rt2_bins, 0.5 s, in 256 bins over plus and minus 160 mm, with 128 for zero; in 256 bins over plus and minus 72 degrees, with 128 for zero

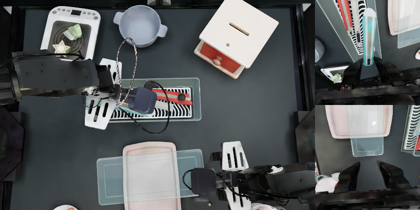R -72 -140 60, -3 30 -95, 100 9 -1, 53. L 108 130 96, -1 2 -100, -98 20 1, 33. Camera -1 -1 697, 16 1 -99, 0 -100 -1

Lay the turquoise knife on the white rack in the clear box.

0 128 128 128 128 128 128 0 125 123 102 128 129 137 255
